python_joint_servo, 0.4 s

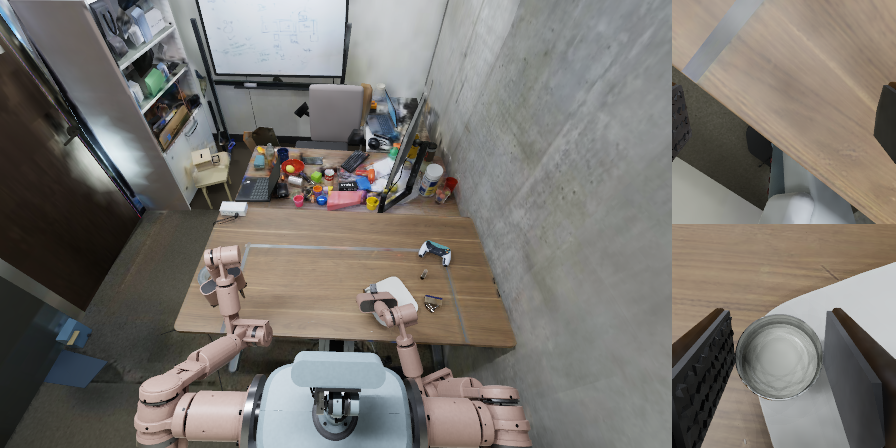R joints -80 97 69 -112 -12 83 11, 520 -157 80, 67 7 -74, 11 -99 1, 38. L joints -129 -107 86 -103 25 139 -29, 428 416 142, 0 1 -100, 67 -74 -1, 82. Camera -81 18 1271, 64 -1 -77, 2 -100 3
right.servo_j([-1.390, 1.687, 1.204, -1.959, -0.216, 1.445, 0.197])
right.gripper.move(0.038)
left.servo_j([-2.245, -1.863, 1.495, -1.794, 0.443, 2.427, -0.512])
left.gripper.move(0.082)

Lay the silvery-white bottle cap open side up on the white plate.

right.servo_j([-1.394, 1.821, 1.090, -1.913, -0.643, 1.595, 0.596])
right.gripper.move(0.025)
